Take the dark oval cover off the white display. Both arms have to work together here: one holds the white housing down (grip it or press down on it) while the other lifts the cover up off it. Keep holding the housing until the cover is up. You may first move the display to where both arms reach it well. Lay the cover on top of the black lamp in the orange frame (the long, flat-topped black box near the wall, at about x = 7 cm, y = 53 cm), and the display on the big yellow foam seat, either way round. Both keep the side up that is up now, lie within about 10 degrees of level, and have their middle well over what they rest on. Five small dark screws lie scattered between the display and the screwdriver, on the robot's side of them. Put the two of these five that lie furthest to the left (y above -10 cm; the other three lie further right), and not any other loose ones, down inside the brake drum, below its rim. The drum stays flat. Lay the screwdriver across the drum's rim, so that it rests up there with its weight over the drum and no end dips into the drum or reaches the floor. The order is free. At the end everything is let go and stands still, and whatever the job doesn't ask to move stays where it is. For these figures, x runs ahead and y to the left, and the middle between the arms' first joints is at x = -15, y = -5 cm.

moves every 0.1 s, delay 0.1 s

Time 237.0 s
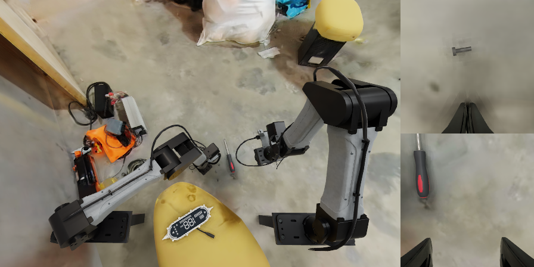C567 R571695304499599515598499518057 L504748303508600505566499425004

L497504497
L497504497
L497504496
L497504496
L497504497
L497504496
L497504496
L501499500
L505495503500501499500
L513486509502501497500
L521477516503501495500
L511463517503501496500
L502450519503501496500
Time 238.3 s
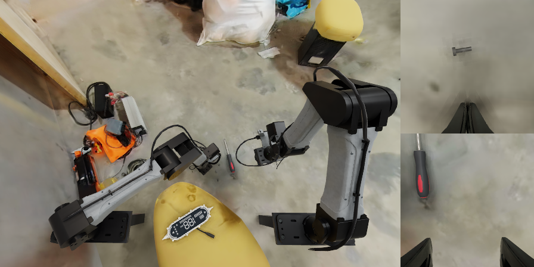C567 R571695304499599515598499518057 L503748303508600505566499425004

L493445519502500497500
L491445524503499496500
L485450522502499497500
L491463518502500497500
